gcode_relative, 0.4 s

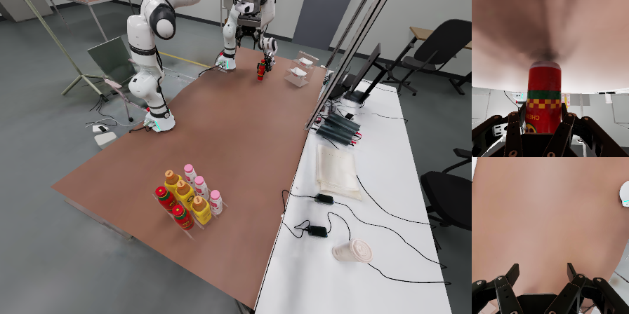R 413 -73 476, -1 0 -100, -93 -38 1, 85. L 386 456 93, -1 -93 -38, 100 -1 1, 58. Camera 821 -1128 875, -21 55 -81, 90 43 6

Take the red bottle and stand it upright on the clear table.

T1 G91 G1 X-0.2 Y-1.9 Z-0.4 A-0.4 B0.0 C-0.2 S85.6
T2 G91 G1 X-0.3 Y0.4 Z-0.9 A-0.1 B0.1 C-0.2 S17.8
